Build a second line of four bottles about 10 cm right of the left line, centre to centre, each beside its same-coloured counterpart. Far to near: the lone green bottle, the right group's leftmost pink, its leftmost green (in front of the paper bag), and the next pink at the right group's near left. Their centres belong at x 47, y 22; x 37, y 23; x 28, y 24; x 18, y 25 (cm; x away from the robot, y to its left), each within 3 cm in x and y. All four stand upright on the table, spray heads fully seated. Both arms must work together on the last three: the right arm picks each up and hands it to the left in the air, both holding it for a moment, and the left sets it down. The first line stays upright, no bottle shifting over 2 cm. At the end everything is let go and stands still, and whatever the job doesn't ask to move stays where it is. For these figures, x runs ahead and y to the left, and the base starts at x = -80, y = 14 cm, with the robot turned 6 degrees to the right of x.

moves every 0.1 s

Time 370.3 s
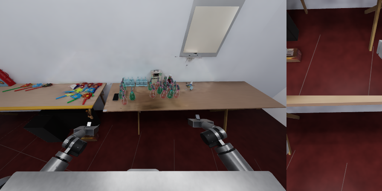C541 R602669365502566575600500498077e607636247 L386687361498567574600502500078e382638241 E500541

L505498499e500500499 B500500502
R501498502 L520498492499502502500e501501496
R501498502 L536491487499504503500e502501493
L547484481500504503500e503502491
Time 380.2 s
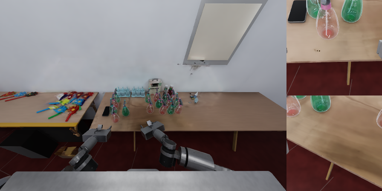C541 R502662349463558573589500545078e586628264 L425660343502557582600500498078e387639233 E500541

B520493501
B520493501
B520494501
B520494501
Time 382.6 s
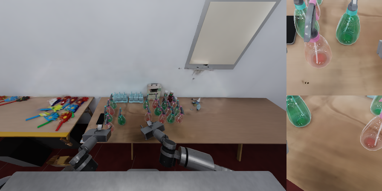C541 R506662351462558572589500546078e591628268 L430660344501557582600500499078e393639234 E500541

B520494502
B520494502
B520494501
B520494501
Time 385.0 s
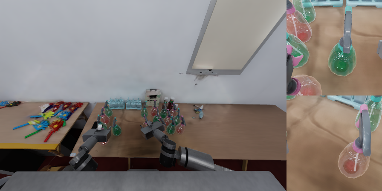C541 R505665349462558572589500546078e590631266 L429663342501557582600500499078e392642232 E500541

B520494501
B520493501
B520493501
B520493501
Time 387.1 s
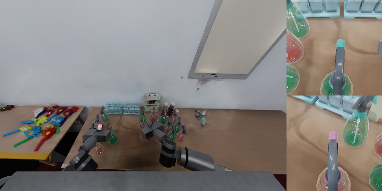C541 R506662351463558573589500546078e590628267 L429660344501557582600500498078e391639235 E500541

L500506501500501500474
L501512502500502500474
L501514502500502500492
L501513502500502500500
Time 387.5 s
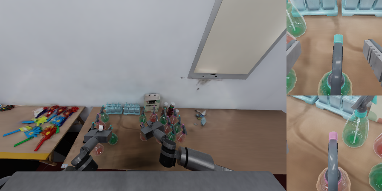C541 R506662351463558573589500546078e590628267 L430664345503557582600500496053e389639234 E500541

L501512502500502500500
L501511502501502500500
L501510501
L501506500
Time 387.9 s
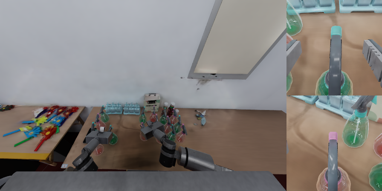C541 R506662351463558573589500546078e590628267 L430670346505556582600500493053e387639234 E500541

L501505501500501500500e494499504
L501507501e492499504
L500507502500502500500
L501506501
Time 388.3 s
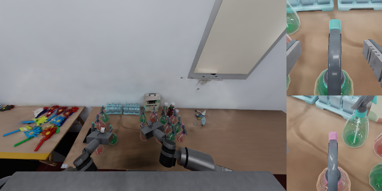C541 R506662351463558573589500546078e590628267 L431672346507556582600500492053e385638235 E500541

L500506501
L500505501
L501504501
L501504501500501500500
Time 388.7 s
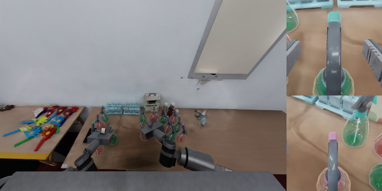C541 R506662351463558573589500546078e590628267 L431675346508557582600500491053e384638235 E500541

L500504501
L500503501
L500503501
L500502500500501500500
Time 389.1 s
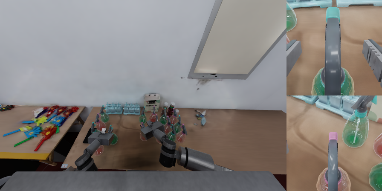C541 R506662351463558573589500546078e590628267 L431677346508557582599500490053e384638236 E500541

L501502500
L501502501
L500502501
L500502500
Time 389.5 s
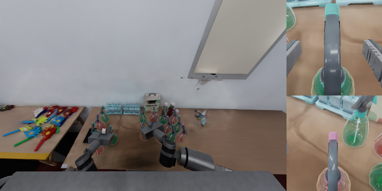C541 R506662351463558573589500546078e590628267 L431678346509557582599500489053e384638236 E500541

L500502500
L500502501
L500502501500501500500
L500502500
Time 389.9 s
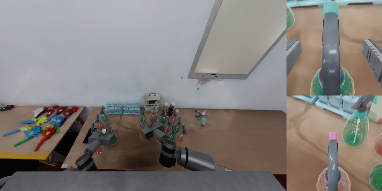C541 R506662351463558573589500546078e590628267 L432678347510557582599500489053e384638236 E500541

L500502500
L500501501
L500501501
hold
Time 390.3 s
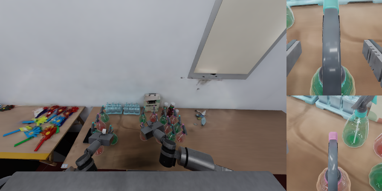C541 R506662351463558573589500546078e590628267 L431679347510557582599500488053e383638236 E500541

hold
hold
hold
L500500500500500499460
L500500500500500500460
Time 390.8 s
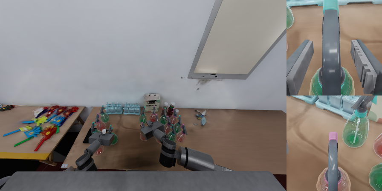C541 R506662351463558573589500546078e590628267 L432679347510557582599499488025e383638236 E500541

L500500500500500500467
L500500499500501500483
L500500500500500500488
L500500500500500500488
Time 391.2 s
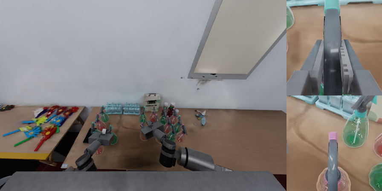C541 R506662351463558573589500546078e590628267 L431679347510557582599500488012e383638236 E500541

L500500500500500500488
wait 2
L500492502
L500484505500501500490
L499479517500503500490
L499475528500504500490
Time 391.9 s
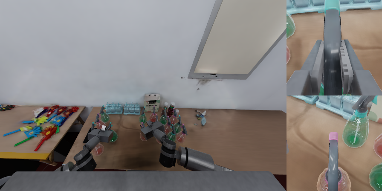C541 R506662351463558573589500546078e590628267 L431672352512557581599500485012e381637242 E500541

L498473533501504500490
L499474533501505500490
L499480526500504500490
L499486519500502500490
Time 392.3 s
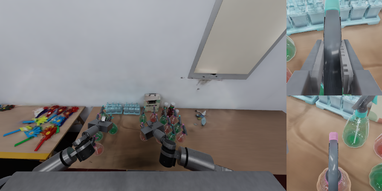C541 R506662351463558573589500546078e590628267 L431663364517556581598500479012e376634255 E500541

L500492510
L500498502
hold
hold
L500501504e500499504
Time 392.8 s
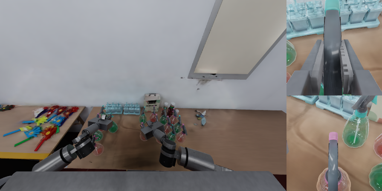C541 R506662351463558573589500546078e590628267 L431662366517556581598500479012e376633259 E500541

L500503516e504497512
L499505531500499501490e509495522
L498506541501497502490e513492530
L497504549501497501490e515489536
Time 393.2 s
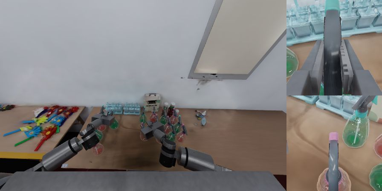C541 R506662351463558573589500546078e590628267 L430665379514557581598502481012e380631268 E500541

L495502551500497500490e516486537
L494499548500496499490e516484536
L495498541500496499490e514484531
L496497531500497499490e511486524
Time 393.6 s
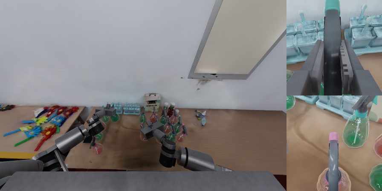C541 R506662351463558573589500546078e590628267 L428665398510557582599501486012e386625281 E500541

L498497518e506491514
L499499506e503497505
hold
hold
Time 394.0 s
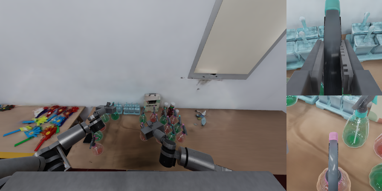C541 R506662351463558573589500546078e590628267 L427664401510556582599501487012e387623284 E500541

hold
hold
R499506501500500500475 L498505502
R498512503500500500475 L495510504
R498513503500500500492 L494511505
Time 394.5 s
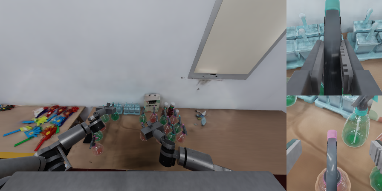C541 R505665352463558573589500545055e590628267 L426668402510557582599500487012e388623284 E500541

R498512502e502496508 L495509505
R498511501e503496510 L496508504
R499510502 L496508504
R499508502 L497507503
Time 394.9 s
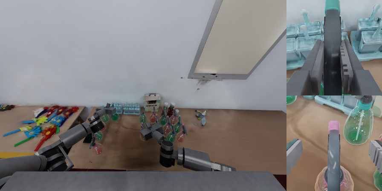C541 R505670352463558573589500545054e590627269 L424671404510557582599500487012e388622285 E500541

R498507502 L497506503
R498507501 L497506502499500499490
R499506501e501496508 L498505502
R499506501e502495509 L498505502
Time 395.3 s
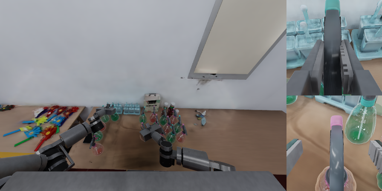C541 R504673353463557573589500546054e589626270 L423674405511557581599500487012e389622286 E500541

R500506502 L498505501
R499505501 L499504501
R499504501 L499503501
R499503501 L499503501
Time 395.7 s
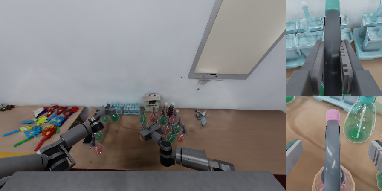C541 R504675354463558573589500545054e589626271 L423676405511557581599500487012e390622286 E500541

R499503500e501496507 L499503501
R500503500e502496508 L499502501
R501503502 L499502501
R499503501 L499502501
